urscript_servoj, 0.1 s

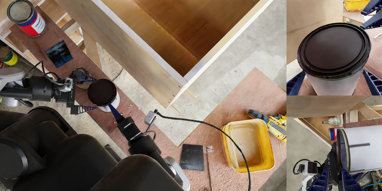R joints -24 -26 70 -113 -36 10 -14, 168 219 162, 19 97 -15, -6 -14 -99, 23. L joints 54 64 -2 -104 -8 -50 55, 160 306 104, 66 -67 -34, -71 -70 0, 99. Camera 152 42 985, 15 15 -98, 71 -70 0
servoj([-0.4192, -0.4582, 1.2296, -1.9724, -0.6295, 0.1798, -0.2358]) # right
rq_move(198) # right
servoj([0.9371, 1.1128, -0.0332, -1.8142, -0.1328, -0.8664, 0.9679]) # left
rq_move(10) # left

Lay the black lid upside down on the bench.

servoj([-0.4278, -0.4135, 1.2315, -1.9300, -0.6245, 0.1843, -0.2395]) # right
rq_move(199) # right
rq_move(37) # left
